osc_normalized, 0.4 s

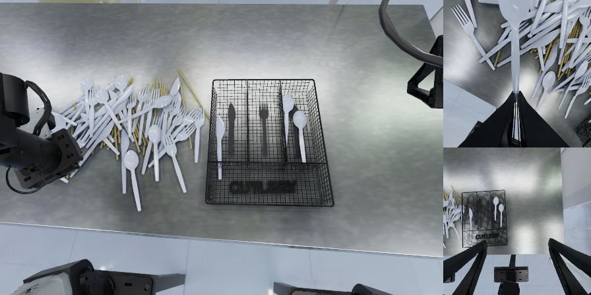R 271 -274 319, 49 1 -87, 1 -100 -1, 98. L 227 314 96, 21 11 -97, 59 -81 4, 6. Camera 62 -25 560, 43 8 -90, 8 -100 -5

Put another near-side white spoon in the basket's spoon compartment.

[0.000, 0.000, 0.000, 0.000, 0.000, 0.000, -1.00, 0.089, -0.360, 0.007, -0.008, 0.000, -0.128, 0.98]
